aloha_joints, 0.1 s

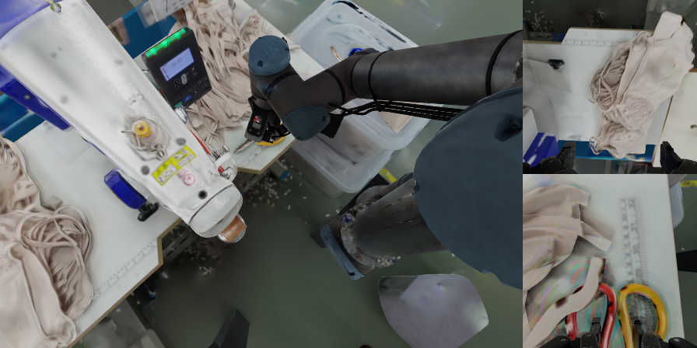R joints 78 -87 139 -142 -91 -96, 384 -249 15, -1 -1 -100, -99 10 1, 35. L joints 73 -126 112 -103 -82 -16, 375 362 418, 48 0 -88, -2 100 -1, 88. Camera 144 8 751, 20 -20 -96, -69 -72 0
[1.271, -2.206, 1.954, -1.797, -1.429, -0.279, 1.00, 1.356, -1.515, 2.419, -2.470, -1.583, -1.668, 0.40]

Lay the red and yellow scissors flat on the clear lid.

[1.271, -2.206, 1.954, -1.797, -1.429, -0.279, 1.00, 1.391, -1.548, 2.443, -2.463, -1.583, -1.633, 0.00]
